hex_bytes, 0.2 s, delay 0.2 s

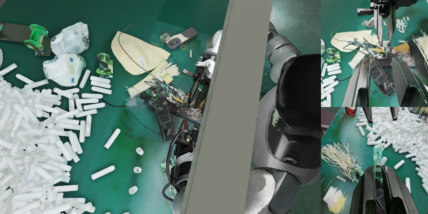R 83 452 161, -39 31 -87, -91 -27 32, 7. L 69 414 99, 10 47 88, 89 36 -30, 24. Camera 705, 0 95 33, 100 0 0

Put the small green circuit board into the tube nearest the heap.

8008047F77F97FE80CFFF7FE7FB7FD8058087F8B2E
